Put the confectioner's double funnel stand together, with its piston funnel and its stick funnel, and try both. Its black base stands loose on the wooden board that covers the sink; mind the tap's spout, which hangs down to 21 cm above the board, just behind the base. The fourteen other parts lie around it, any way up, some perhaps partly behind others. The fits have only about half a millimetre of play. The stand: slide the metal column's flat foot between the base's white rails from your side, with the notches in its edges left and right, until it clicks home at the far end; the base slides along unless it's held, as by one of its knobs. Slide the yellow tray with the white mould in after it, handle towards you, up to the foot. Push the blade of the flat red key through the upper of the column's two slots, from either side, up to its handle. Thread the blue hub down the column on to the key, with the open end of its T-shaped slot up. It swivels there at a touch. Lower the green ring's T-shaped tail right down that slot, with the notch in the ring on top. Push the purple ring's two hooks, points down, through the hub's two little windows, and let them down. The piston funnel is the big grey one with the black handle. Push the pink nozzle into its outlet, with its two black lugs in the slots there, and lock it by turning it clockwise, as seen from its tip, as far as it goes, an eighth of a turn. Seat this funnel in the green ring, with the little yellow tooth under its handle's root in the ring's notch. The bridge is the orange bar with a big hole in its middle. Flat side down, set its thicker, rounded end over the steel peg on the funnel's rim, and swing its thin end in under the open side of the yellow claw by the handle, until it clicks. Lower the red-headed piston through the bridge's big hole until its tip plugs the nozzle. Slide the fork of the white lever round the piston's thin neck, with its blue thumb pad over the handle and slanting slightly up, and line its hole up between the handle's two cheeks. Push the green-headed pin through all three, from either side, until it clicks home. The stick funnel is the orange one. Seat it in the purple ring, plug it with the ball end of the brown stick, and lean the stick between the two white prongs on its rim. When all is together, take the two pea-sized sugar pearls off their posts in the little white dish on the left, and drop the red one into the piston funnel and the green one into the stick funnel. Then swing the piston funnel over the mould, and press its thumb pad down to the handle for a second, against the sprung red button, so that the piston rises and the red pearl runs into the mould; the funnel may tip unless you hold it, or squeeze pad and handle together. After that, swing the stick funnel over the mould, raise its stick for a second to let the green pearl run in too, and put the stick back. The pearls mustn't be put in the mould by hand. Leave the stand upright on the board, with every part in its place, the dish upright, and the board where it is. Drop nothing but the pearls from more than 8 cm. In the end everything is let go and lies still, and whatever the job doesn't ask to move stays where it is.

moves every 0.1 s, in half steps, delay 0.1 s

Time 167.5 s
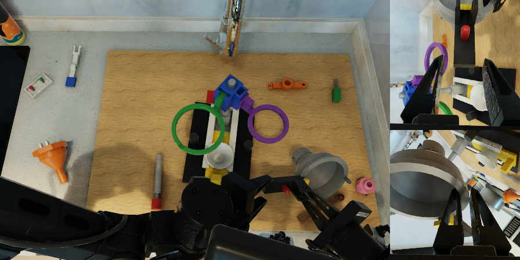C569 R550640273457547577448556436008 L530627274573547550494577436036

L510512508
L510508506
L510508506
L510508506
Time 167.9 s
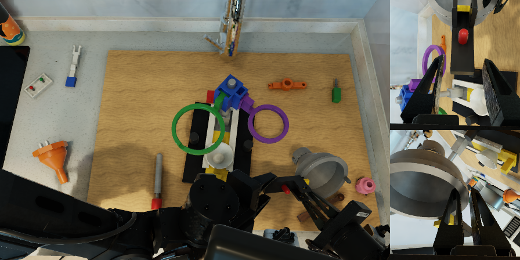C569 R550640273457547577448556436008 L532629275573547550494577436036

L510508508
L507504504501500502473
L502502501501500502473
L499500498500500500485
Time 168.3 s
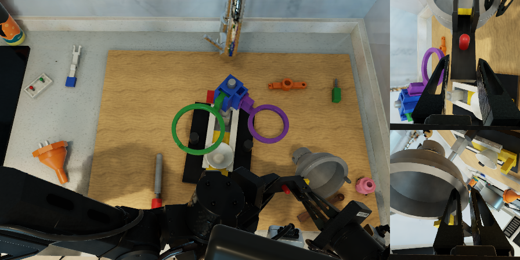C569 R550640273457547577448556436008 L534629276573547550494577436022

L499500498500500500487
L499502498498500501487
L499500498500500500487
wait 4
R500500500500500500514
R499500498500500500512
R499500498500500500509
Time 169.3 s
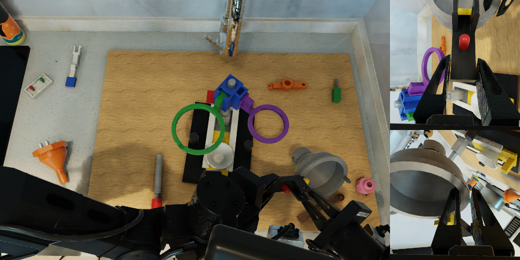C569 R550640274457547577448557437019 L533630276572548550494577436022

R499504498
R501504498
R501504498
R513492480
R523480463
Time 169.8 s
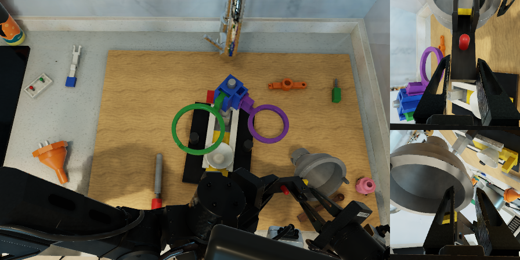C569 R550640272457547577448557436019 L533630276572548550494576436022

R532468450501498496500 L493492504481492493490
R533468445500496492500 L484484509465484487490
R531472452504486470500 L477470515455478479490
R527478462507476450500 L472464520448472475490
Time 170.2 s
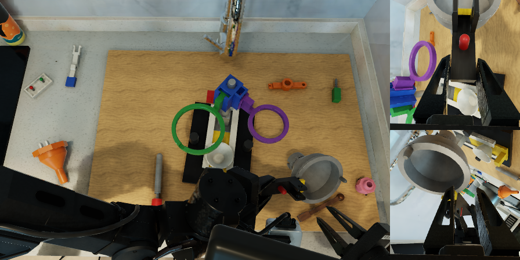C569 R556635262458551575458562434019 L531629276572553545506560420022

R522486482508472444508 L470464521444470476490
R518490497508470446508 L470464521444472476490
R517504508504468445508 L472462518445472474490
R520508511502466446505 L470464521444470476490
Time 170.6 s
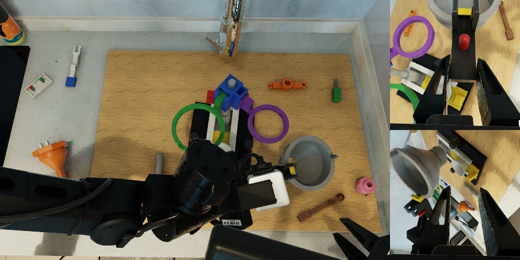C569 R561635259466565568509574433029 L525624278573559535534512407022

R521510517500462448506 L470466519444472476490
R522510519498462449500 L470466521446472475490
R525510522499460451505 L470466519444470476490
R525510522497458451500 L470466519444470476490
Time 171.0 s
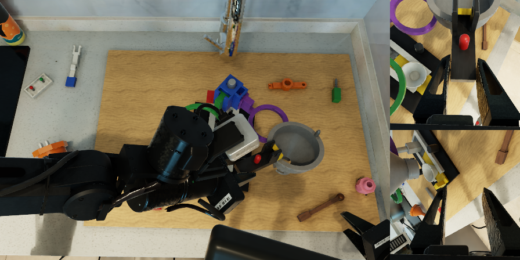C569 R565637262474577558555561443036 L520619280577559524551466421022

R527512524494456454505 L470466519446472475490
R525512524494452456500 L468468521446472475490
R530512527493452460505 L468468521444470476490
R532512526491452461500 L468468519444470476490
